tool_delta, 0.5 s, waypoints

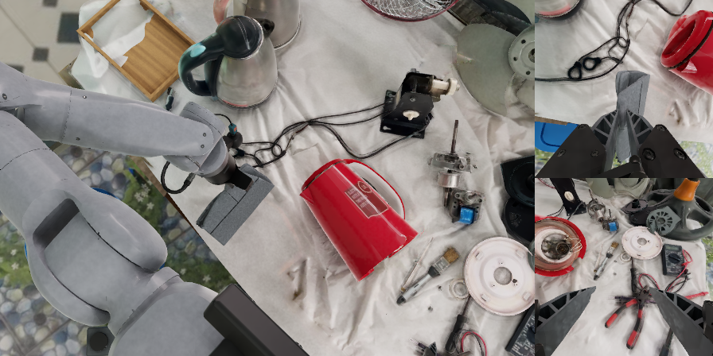R 350 1013 -84, 29 80 52, 88 -1 -48, 78. L -78 1037 258, 17 98 -4, 83 -17 -54, 10. Camera 1174, 0 97 25, 100 0 0

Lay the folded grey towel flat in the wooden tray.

L523355507504494450490
